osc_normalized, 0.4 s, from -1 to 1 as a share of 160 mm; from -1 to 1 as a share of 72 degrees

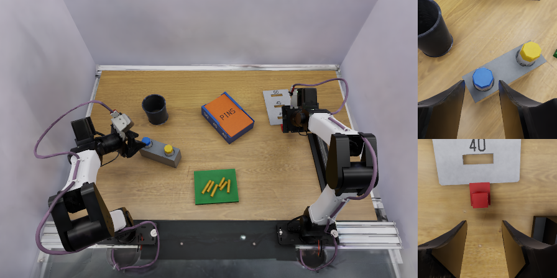R 396 -293 51, 55 2 -84, 6 -100 2, 45. L 299 272 135, 59 -71 -38, -77 -64 1, 43. Camera -172 17 979, 49 1 -87, 0 -100 -1

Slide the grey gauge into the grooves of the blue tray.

[0.004, -0.004, 0.000, 0.000, 0.000, 0.000, -0.07, -0.006, 0.000, -0.012, 0.001, 0.010, 0.004, -0.01]
